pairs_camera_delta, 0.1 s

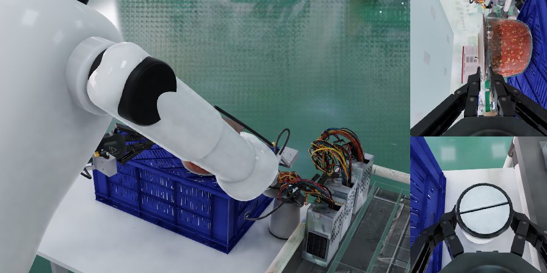R 240 182 1461, 39 35 85, 83 27 -49, 75. L -131 5 1360, 94 -16 30, -1 88 48, 12. Camera 978, 0 -87 -49

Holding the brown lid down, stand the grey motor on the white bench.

R: position x=-2 y=+3 z=+1 rotation rx=-0.1 ry=-0.2 rz=+0.1 grip=-17 | L: rotation rx=+0.0 ry=+0.0 rz=+0.0 grip=-1
